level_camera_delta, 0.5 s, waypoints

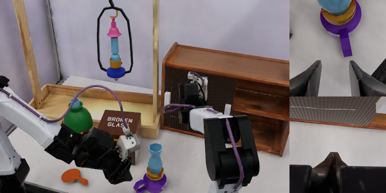R 185 707 920, 32 47 82, 95 -12 -30, 0. L -56 779 742, 74 55 39, 38 13 -91, 36. Camera 884, 0 55 83, 100 0 0

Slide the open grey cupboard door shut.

R553501545538523497500 L472502510503526542501
